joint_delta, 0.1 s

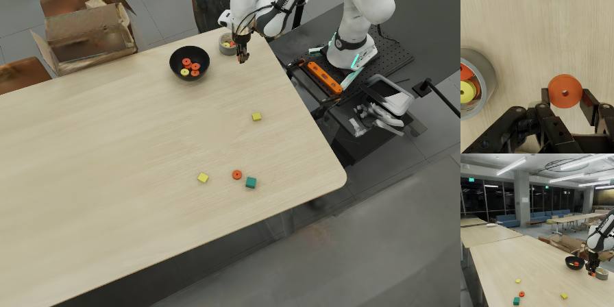R joints -13 7 -12 -147 2 155 -11, 406 -194 89, -1 -1 -100, 27 96 -2, 35. Camera 1014 682 1303, -25 -38 -89, -85 53 0

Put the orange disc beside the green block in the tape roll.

R430523470544542479359465
